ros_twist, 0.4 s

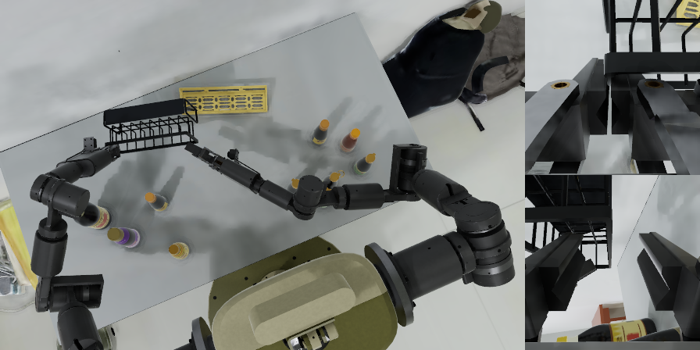R 478 77 167, 78 58 -22, -14 -18 -97, 39. L 567 277 169, 36 -32 -88, -29 -93 22, 2. Camera 121 34 1503, 17 -7 -98, -39 -92 0

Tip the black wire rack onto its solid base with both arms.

right_twist: {linear: {x: 0.020, y: 0.020, z: -0.012}, angular: {x: 0.00, y: 0.00, z: 0.00}}
right_gripper: {position: 0.040}
left_twist: {linear: {x: 0.000, y: 0.000, z: 0.000}, angular: {x: 0.00, y: 0.00, z: 0.00}}
left_gripper: {position: 0.000}
